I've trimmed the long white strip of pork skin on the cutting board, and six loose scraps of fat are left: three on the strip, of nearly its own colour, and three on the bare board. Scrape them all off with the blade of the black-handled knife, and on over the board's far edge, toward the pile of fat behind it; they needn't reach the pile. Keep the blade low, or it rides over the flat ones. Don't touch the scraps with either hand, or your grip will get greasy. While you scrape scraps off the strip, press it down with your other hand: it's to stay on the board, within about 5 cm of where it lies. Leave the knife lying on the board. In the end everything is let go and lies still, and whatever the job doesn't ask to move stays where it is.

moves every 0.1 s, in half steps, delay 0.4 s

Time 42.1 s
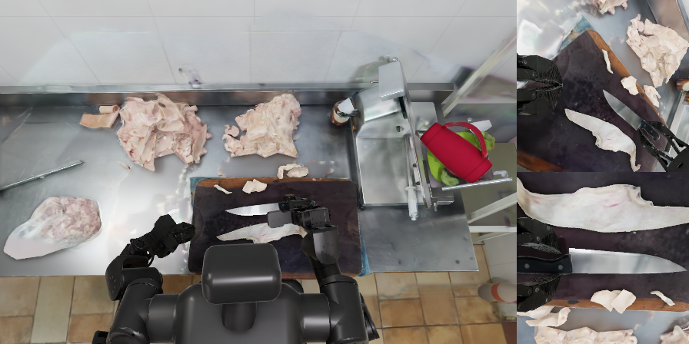C570 R534820333478595523492475596032e577780240 L453805310551574543565501424000e411770204

R524530510487504490490e536468548
R511524509
R506512503499500499515
R504506501500500500515
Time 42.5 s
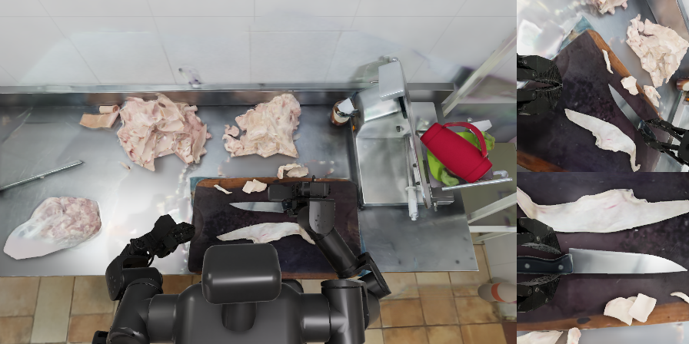C570 R537824334481598501500499600032e585776259 L453805310551574543565501424000e411770204

R504500501500500511513e537478500
R504500499500502523507e548474489
R517498503501502535500
R511500500500502551500
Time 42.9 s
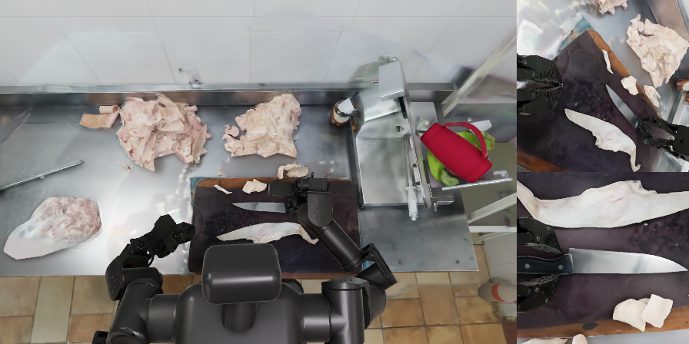C570 R538827335483599500500500600039e589773262 L453805310551574543565501424000e411770204

R520504497498506555500
R520508497498506555500
R516516496498504538500
R514522497497504520500
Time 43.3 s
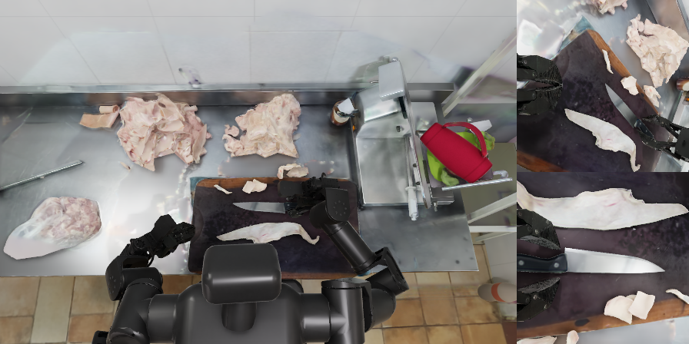C570 R536825336451587500498499600045e595771256 L453805310551574543565501424000e411770204

R504514499497502508460
R506508500499502501460
R504504501499502499463
R506506500499502499470
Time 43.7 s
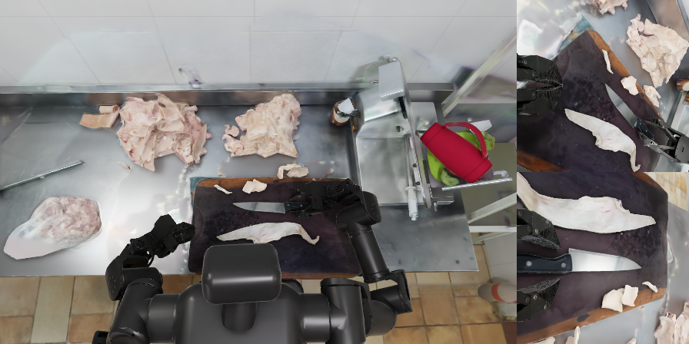C570 R537827335432574500500499600045e596771250 L453805310551574543565501424000e411770204

R506506500499502499470
R506506500499500499470
R504506499
R504506499
